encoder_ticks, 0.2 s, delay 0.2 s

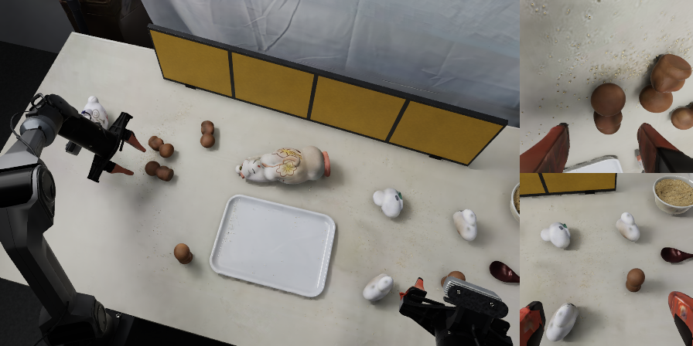R joints -7 35 -31 0 43 0, 203 -320 228, 74 -10 -66, -12 -99 2, 99. L joints 24 118 -77 -34 67 -34, 369 358 73, 13 -49 -86, 96 -17 24, 50. Camera -8 -48 985, 42 11 -90, 26 -97 0
1968,2445,1697,2051,2539,2042,99,2325,3396,1166,1663,2807,1666,50

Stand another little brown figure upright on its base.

1968,2445,1697,2051,2539,2042,100,2264,3477,1137,1678,2784,1607,49
